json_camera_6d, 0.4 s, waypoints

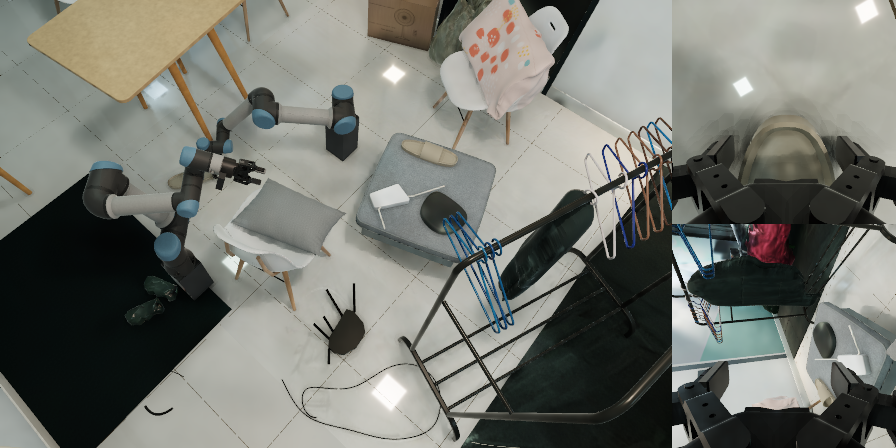R -285 -180 1865, 94 25 25, -33 38 86, 85. L -741 -319 2966, 0 45 89, 32 85 -43, 85. Camera 2529, 0 -45 -90
{"right": {"position": [-0.285, -0.180, 1.865], "rotation": [-0.118, 0.891, -0.439, -0.329, 0.382, 0.864], "gripper": 0.085}, "left": {"position": [-0.741, -0.319, 2.966], "rotation": [0.947, -0.289, 0.142, 0.322, 0.846, -0.426], "gripper": 0.085}}

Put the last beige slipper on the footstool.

{"right": {"position": [-0.285, -0.180, 1.865], "rotation": [-0.132, 0.889, -0.439, -0.331, 0.378, 0.865], "gripper": 0.085}, "left": {"position": [-0.742, -0.319, 2.965], "rotation": [0.947, -0.288, 0.142, 0.321, 0.846, -0.426], "gripper": 0.028}}
